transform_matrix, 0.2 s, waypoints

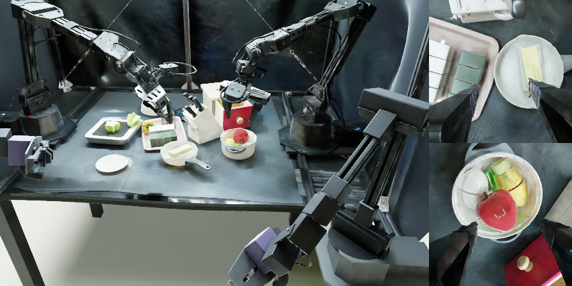R -65 -227 118, -3 16 -99, 34 93 14, 59. L -85 2 126, 22 -42 -88, -80 -60 8, 47. Camera -1017 -215 598, 86 6 -51, 7 -100 0
right matrix: -0.939 0.342 -0.031 -0.065 0.334 0.930 0.155 -0.227 0.082 0.136 -0.987 0.118; gripper: 0.059
left matrix: 0.563 -0.796 0.225 -0.085 -0.681 -0.600 -0.420 0.002 0.469 0.083 -0.879 0.126; gripper: 0.047

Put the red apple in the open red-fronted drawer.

right matrix: -0.983 0.182 -0.041 -0.065 0.176 0.978 0.113 -0.226 0.060 0.104 -0.993 0.124
left matrix: 0.576 -0.760 0.302 -0.107 -0.657 -0.649 -0.383 -0.011 0.487 0.022 -0.873 0.129; gripper: 0.046
